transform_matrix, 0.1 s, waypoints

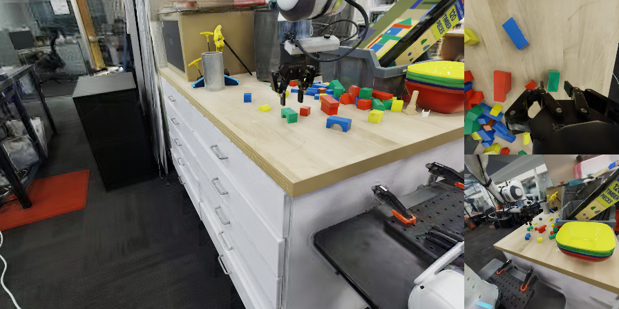R 531 96 62, -1 -1 -100, 16 99 -1, 53. Camera -94 569 306, 81 -34 -48, -42 -90 -6
matrix: -0.987 0.159 -0.014 0.531 0.159 0.987 -0.008 0.096 0.013 -0.010 -1.000 0.062; gripper: 0.053

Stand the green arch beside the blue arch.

matrix: -0.980 0.200 -0.002 0.536 0.200 0.980 -0.005 0.099 0.001 -0.006 -1.000 0.033; gripper: 0.054
